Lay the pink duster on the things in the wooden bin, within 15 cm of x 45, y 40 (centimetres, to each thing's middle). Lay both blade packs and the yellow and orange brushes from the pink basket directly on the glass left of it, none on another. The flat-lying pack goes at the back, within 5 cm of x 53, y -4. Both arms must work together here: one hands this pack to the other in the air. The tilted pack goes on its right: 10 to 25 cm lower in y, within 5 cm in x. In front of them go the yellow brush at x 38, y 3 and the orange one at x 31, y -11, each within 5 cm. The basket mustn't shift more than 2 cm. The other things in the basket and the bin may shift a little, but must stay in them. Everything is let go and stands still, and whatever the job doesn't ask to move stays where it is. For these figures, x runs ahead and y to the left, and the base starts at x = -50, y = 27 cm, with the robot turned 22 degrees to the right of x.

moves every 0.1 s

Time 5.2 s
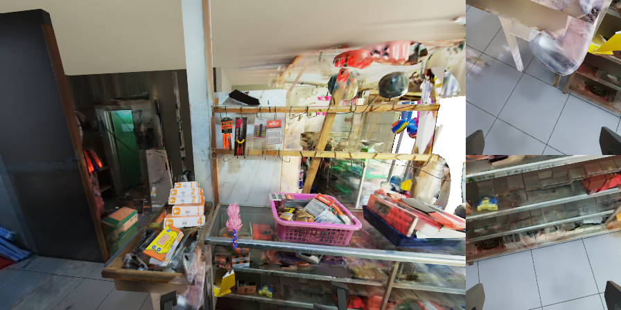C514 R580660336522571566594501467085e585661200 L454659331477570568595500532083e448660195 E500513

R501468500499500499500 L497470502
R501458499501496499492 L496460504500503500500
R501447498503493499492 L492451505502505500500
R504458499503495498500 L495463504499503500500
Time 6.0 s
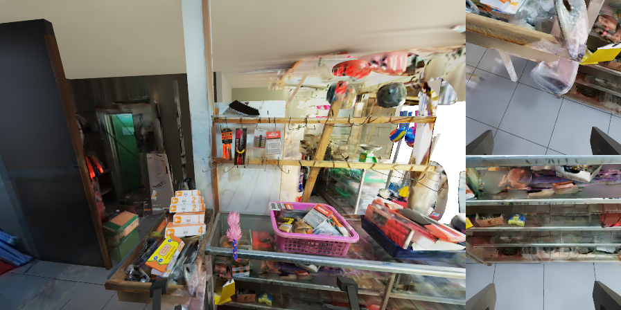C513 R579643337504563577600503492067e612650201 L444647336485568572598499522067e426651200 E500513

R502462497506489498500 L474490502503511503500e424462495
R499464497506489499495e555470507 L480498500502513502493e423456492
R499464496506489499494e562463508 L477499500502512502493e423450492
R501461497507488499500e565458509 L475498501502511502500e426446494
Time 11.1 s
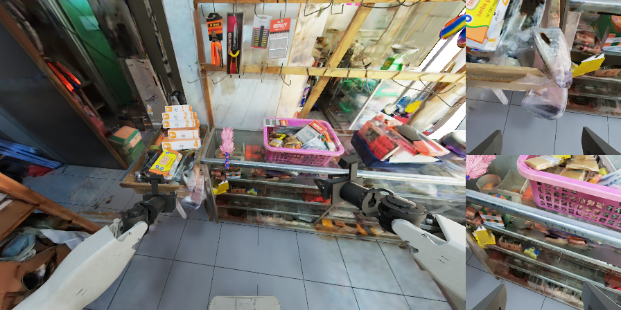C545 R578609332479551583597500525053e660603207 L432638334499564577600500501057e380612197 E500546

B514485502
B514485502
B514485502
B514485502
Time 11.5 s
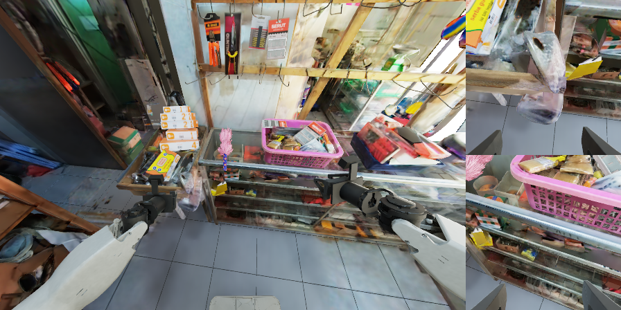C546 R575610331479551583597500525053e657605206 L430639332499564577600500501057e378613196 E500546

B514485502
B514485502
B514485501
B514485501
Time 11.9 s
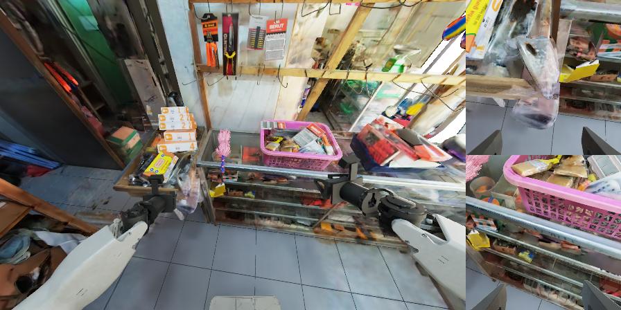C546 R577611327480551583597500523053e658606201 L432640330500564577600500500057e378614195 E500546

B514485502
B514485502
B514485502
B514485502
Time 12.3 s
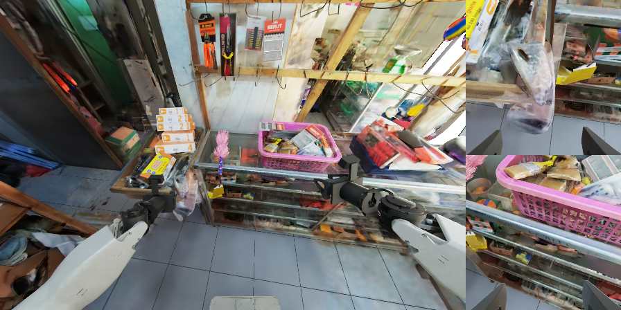C545 R580609330479551583597500524053e661604205 L434638333500564577600500500057e381612197 E500546

B514485502
B514485501
B514485501
B514485502
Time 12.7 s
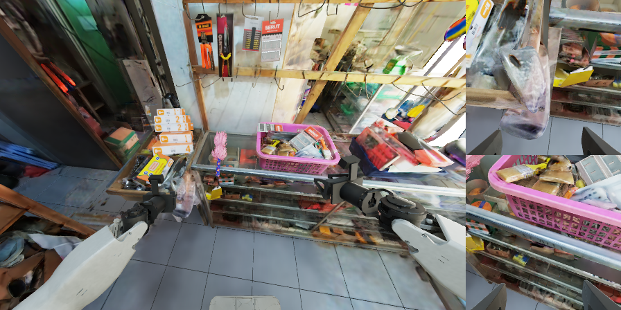C546 R576610326480551584597500523053e657605200 L431639330500564577600500499057e377613195 E500546

B514485502
B514485502
B514485502
B514485501
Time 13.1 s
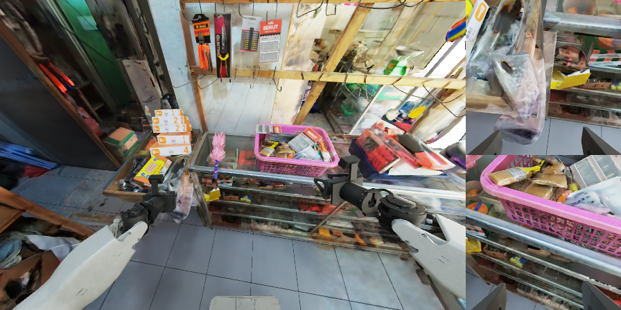C545 R581606329479551583597500525053e663600205 L435635331499564577600500501057e383609195 E500546

B514485501
B514485502
B514485502
B513485502
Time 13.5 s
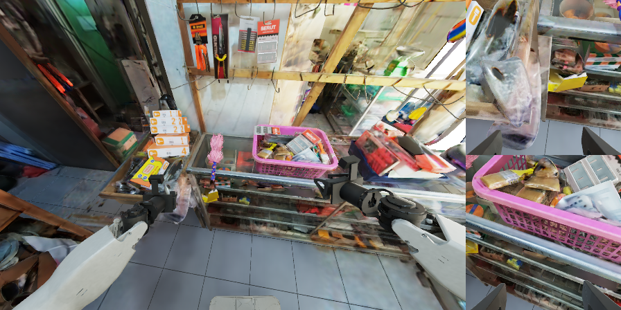C545 R579612325479551583597500524053e661607200 L434641328500564577600500500057e381615192 E500546

B513485502
B514485502
B514485502
B514485501
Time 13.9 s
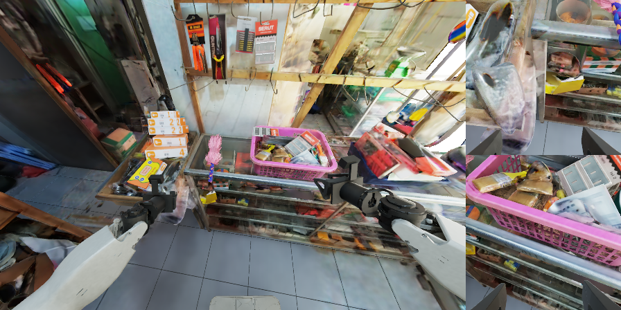C545 R575608328479551583597500525053e658603204 L430637330499564577600500501057e378611194 E500546

B514485501
B514485501
B514485502
B514485502
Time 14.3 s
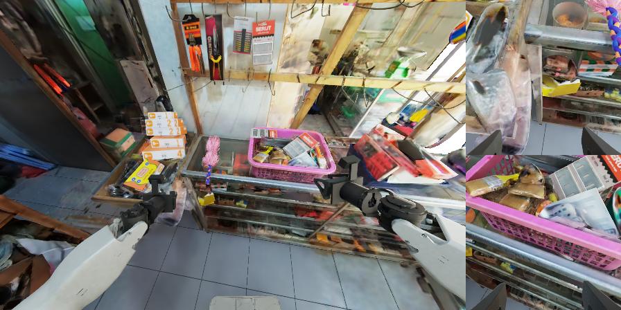C545 R581614327479551583597500524053e662609202 L435643330499564577600500500057e382617194 E500546

B514484502
B514484502
B514485502
B514485502
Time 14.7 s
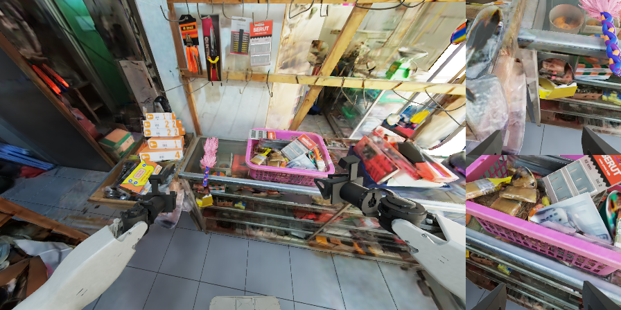C545 R579609329479551583597500525053e661604205 L433638331499564577600500501057e382612194 E500546

B514485502
B514485501
B514485501
B514485502
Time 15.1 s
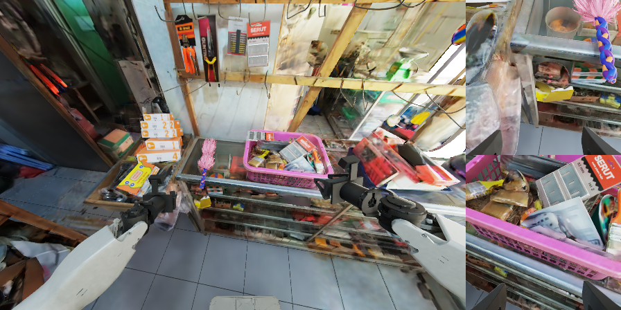C545 R577612330479551583597500524053e659607205 L432641332499564577600500501057e379615196 E500546

B514485502
B514485502
B514485502
B514485501
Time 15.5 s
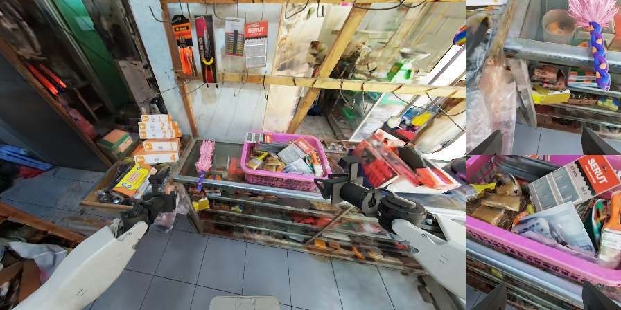C545 R577609329480551584597500523053e657603203 L431638333500564577600500499057e377611198 E500546

B514485502
B514485502
B514485502
B513485502
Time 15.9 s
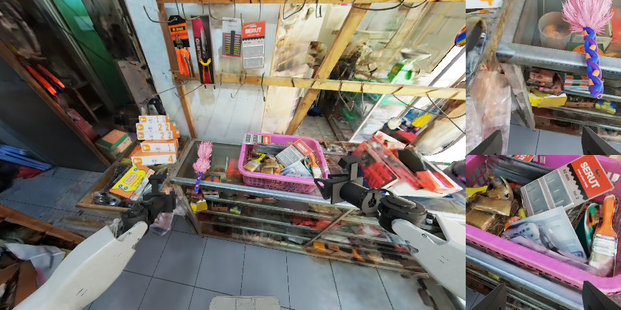C545 R577609328479551583597500524053e658604203 L432638331500564577600500500057e379612195 E500546

B513485501
B513484501
B514484502
B514484502
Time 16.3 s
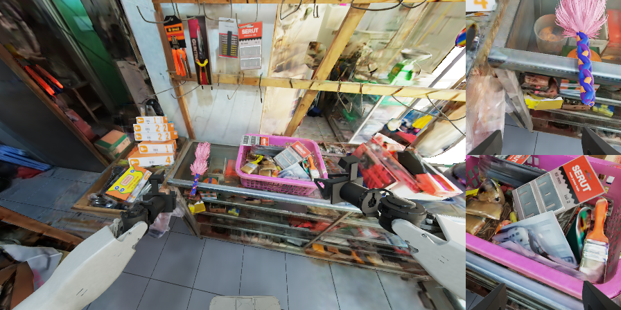C545 R577611328479551583597500525053e659605204 L432640330499564577600500501057e379614194 E500546

B514485502
B514485502
B514485502
B514485501
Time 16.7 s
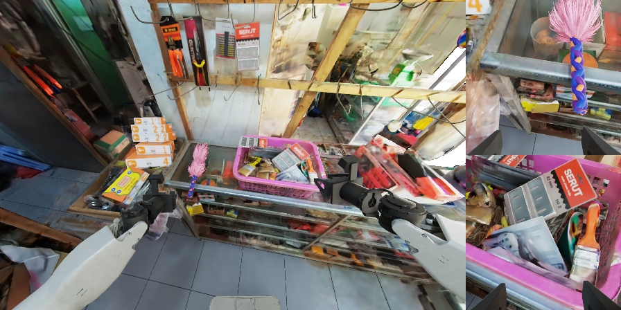C545 R576610326479551583597500524053e657604201 L430639329500564577600500500057e377613193 E500546

B514485501
B514485502
B514485502
B514485502
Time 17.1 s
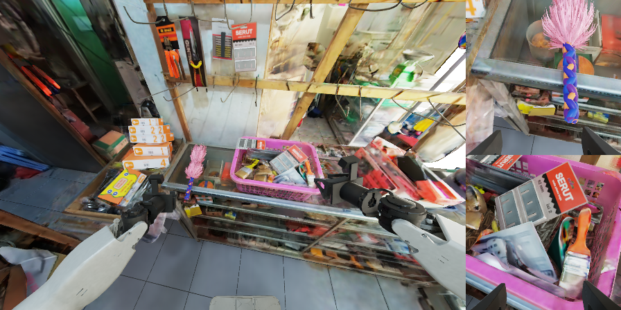C546 R579613331477551583596500526053e664608208 L434642330498564577600500503057e384616193 E500546

B514485502
B514485502
B514485502
B514485501
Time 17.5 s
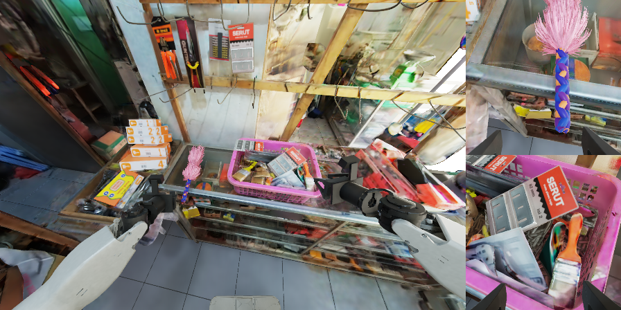C545 R578609329480551584597500523053e658604203 L432638333500564577600500499057e378612198 E500546

B514485501
B514485502
B514485502
B514485502
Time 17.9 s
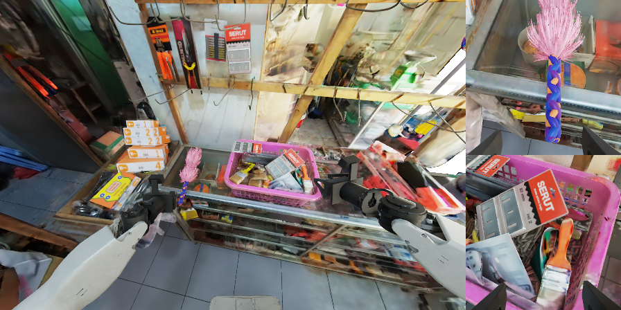C546 R578610328478551583597500525053e661604204 L433639329499564577600500502057e381613193 E500546

B514485502
B514485502
B514484501
B514484501
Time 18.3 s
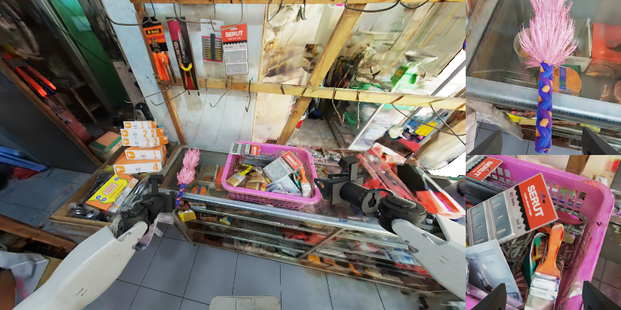C545 R581611332479551583597500525053e663605207 L435640333499564577600500501057e383613197 E500546

B514484502
B514485502
B513485502
B513485502
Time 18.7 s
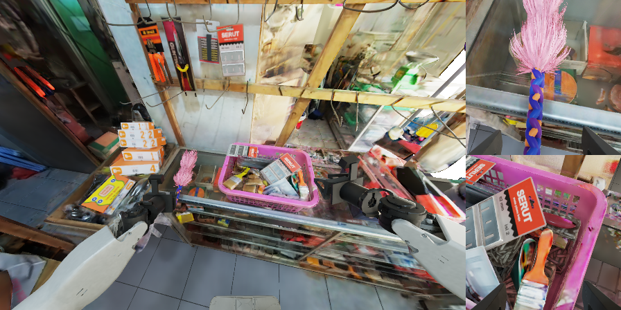C546 R576612327479551583597500525053e659606203 L431641329499564577600500501057e379614192 E500546

B513485502
B514485501
B511489501
B507492501
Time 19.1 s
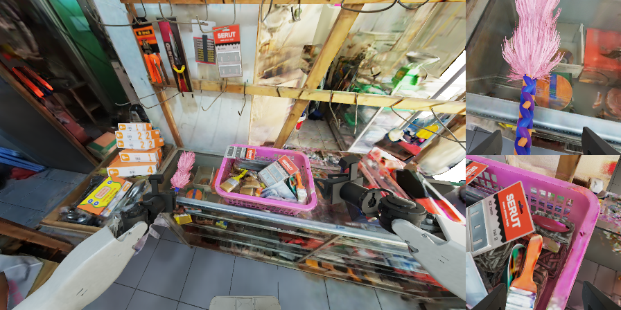C546 R576612327480551583597500524053e657606202 L430641330500564577600500500057e377615194 E500546

B504495501
hold
hold
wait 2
R499499503502495500500 L497508505499501500496
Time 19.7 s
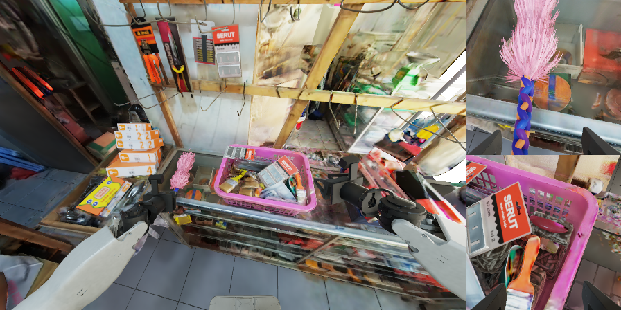C545 R579610330479551583597500525053e661604205 L433639332499564577600500501057e381613196 E500546

R498499506504491500500 L493518511497502500500
R500502508505489499500 L489527516496503501495
R499504508505487499500 L486525521496503501500e492493521
R500504506504491499500 L488516516497501501500e492492518
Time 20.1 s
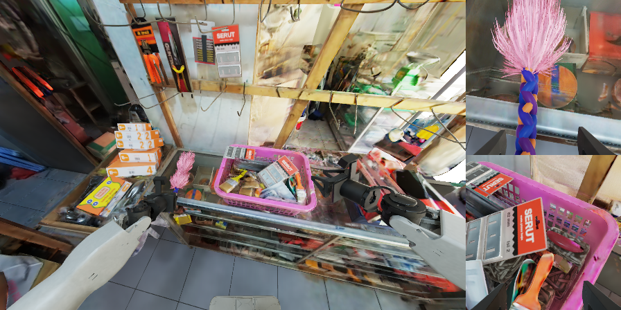C545 R577609333463544582591498542053e665596205 L430651337502569572600500497051e380612201 E500546

R500504508505490499500 L489515517497501502500
R496502510507485500500 L492519520497502501500
R498504512507483499495 L493522521495501501500
R500503513507484498495 L494517520496500501500
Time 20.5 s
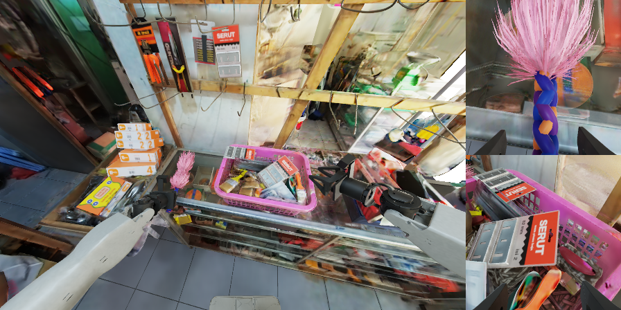C545 R574610336445536576580494560050e669590208 L427660343502574567600501495051e379612208 E500546

R499500514508484499500 L500511518498500500495e500500521
R499496515509484500500 L500509514498500500495e498496519
R499496516509484499500 L498504510
R499496516510484498500 L494499510499500501500
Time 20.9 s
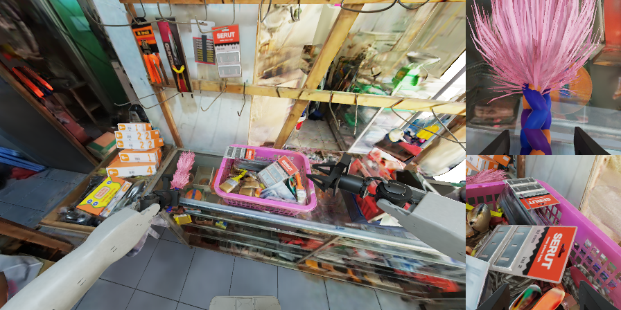C545 R573612340428529563562486577048e669589214 L428665347503576565600500495046e380613214 E500546

R499495515512485497500 L498498505499500500460
R500495515513487496500e492516515 L499498503500500500460e493490507
R500497512514490494500 L500499500500500500470e491487506
R500498510515492493500 L499499499499501501489
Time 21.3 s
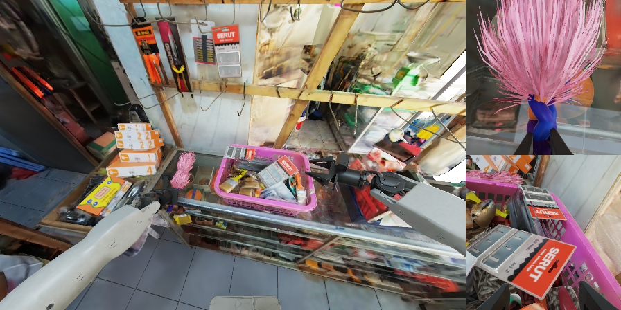C545 R572612345419524554546466582048e667593219 L427665348503576565600500495012e378611216 E500546

R500500507514492492500 L498498500500500501489
R501500507515492492500 L499498501500500500489
R500500507515491492495 L499488495502500500490
R500502506515492492495 L497475490505499500490e483476491
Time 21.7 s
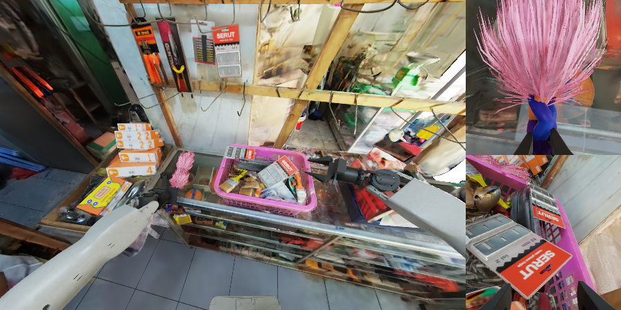C545 R572613347416523548529444578045e665596222 L428662348504575566600500495012e377609215 E500546

R500500507514493492500 L493469484506497500490e480470486
R500500506512493493500 L485469481504494501490
R500499505509495495500 L486477483503494501490
R500500505509495495500 L487485480501493500490
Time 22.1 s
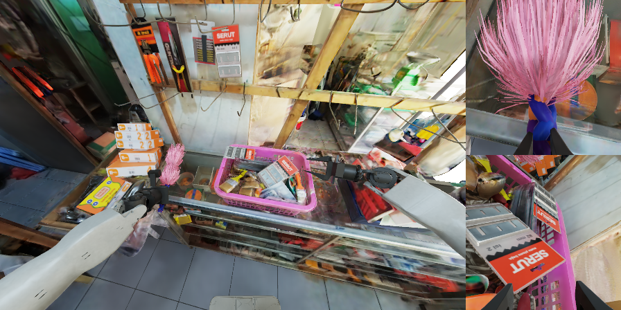C545 R572614349414524545517430569043e664598225 L422649342497570572600500504012e371599209 E500546

R499502504510494494500 L479486479501490501490
R500501504510495495500 L479487480500490501490
R500500504510495495500 L475490482499490500490
R500501504510494494500 L471493483499489499490e499494479
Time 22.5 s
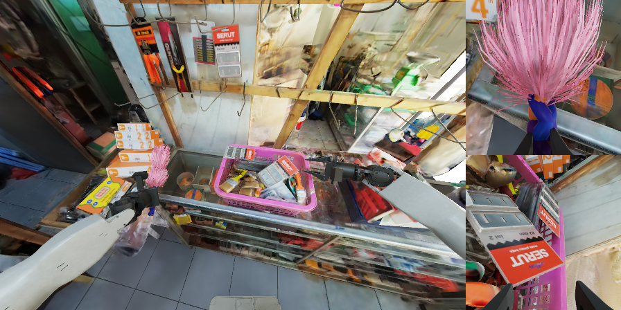C545 R572615350412525541504420559043e662600227 L412643336487569571598500518012e368593203 E500546

R500501505509495495500 L469495483499489500490e503500477
R499500505509495495500 L469500485498490500490
R499501504510495495500 L470504486497491499490
R499501504510495495500 L466502489497491499490
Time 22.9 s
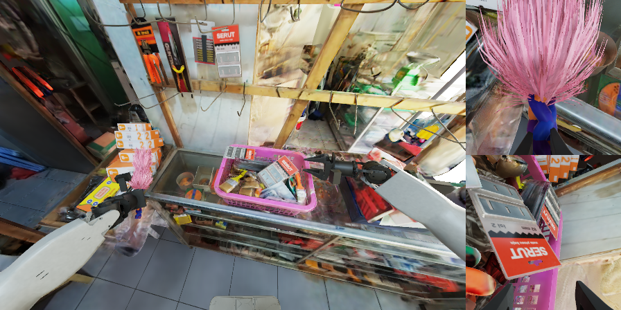C545 R572616351411527538493412547043e661602229 L399641332477570568595500532012e369593196 E500546

R499500503506497497500 L475500494499494500490
R499499503506496497500 L477502494498495499490
R500500503508495495500 L472501494498493499490
R500501504509495495500 L463498494498491499490
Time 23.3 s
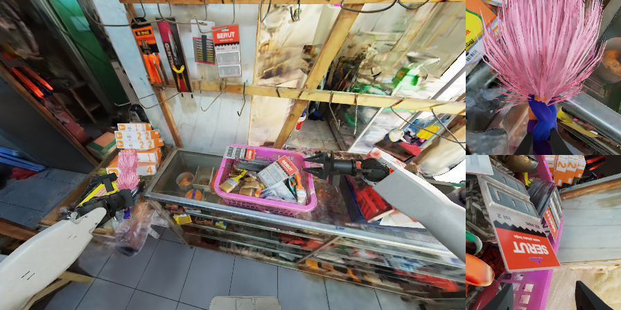C545 R572617352411529535484408537043e659604231 L387640330472571564591500541012e370594192 E500546

R499500503506497497500 L475501495498494500490
R499500503506497497500 L476502496498495499490e504505495
R499501503509495495500 L471501497498494499490e504506496
R499501504510494495500 L462500497498492499490
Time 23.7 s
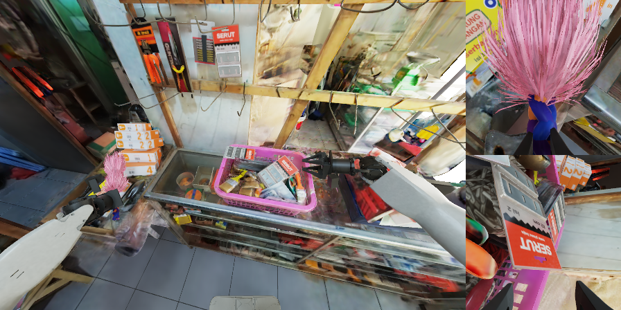C545 R572619353411532532476406525043e658606233 L375641328467574559587500549012e371596190 E500546

R499499503506497498500e501496506 L475499498499495499490
R499499503506497497500e503493506 L477501501498497499490
R503501503508495494500 L471502503497497498490
R503498505510495494500 L461503503496495498490
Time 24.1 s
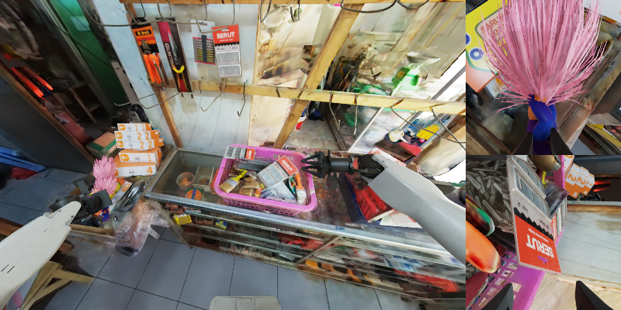C545 R572619354411534530469406513043e657606235 L363643327466577553584500554012e371595190 E500546

R501498504506497497500 L473498504498497500490
R497501502505496497500e504490506 L477498508498499499490
R498502502508495496500e506486508 L474501509497499497490
R504499505510495493500 L463502509496497498490e487477517
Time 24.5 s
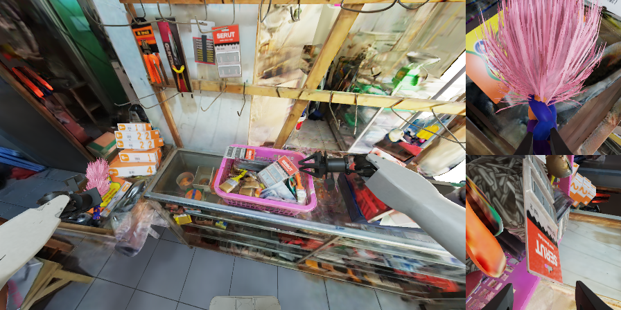C545 R571621354411536528463407502043e657605237 L352645329467581549582499557012e369592194 E500546

R506494507507498496500 L472498508e487476514
R501498503506497497500e506488506 L480497508498500500490
R498502501506496496500e507484507 L483500506498500499490
R503502503506496494500 L481502504498499499490
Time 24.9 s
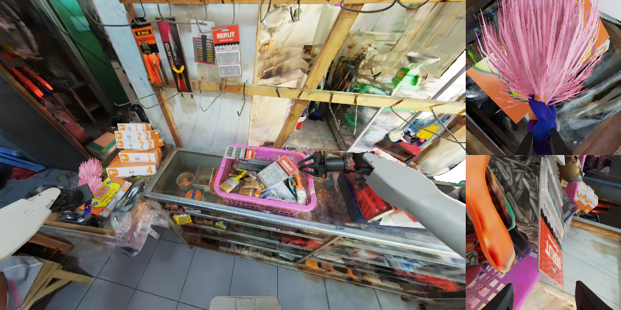C545 R571622355411538526458409491043e658602240 L343645331467582546582500558012e365585199 E500546

R506492507507498497500 L484500505498499499490e492482511
R501496504505498498500e507484506 L489498505e492480510
R499502500502498498500e510479505 L492494506
R503500502503498496500 L492496504
